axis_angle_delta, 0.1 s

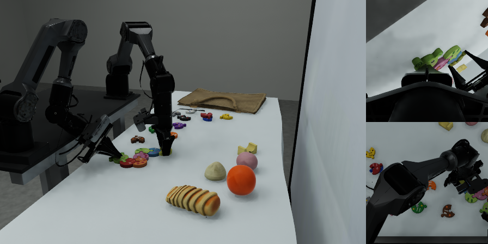R 185 -121 23, 76 22 -62, 21 80 55, 0. L 308 -25 20, 0 0 -100, 47 -88 0, 60. Camera 627 -930 459, -25 91 -34, 96 27 0

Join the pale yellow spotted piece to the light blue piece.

right position: -0.2 -0.1 -0.4; rotation: -0.46 0.88 -0.16 1.7
left position: 0.0 0.0 -0.3; rotation: -0.05 1.00 -0.01 0.4; gripper: 7.3
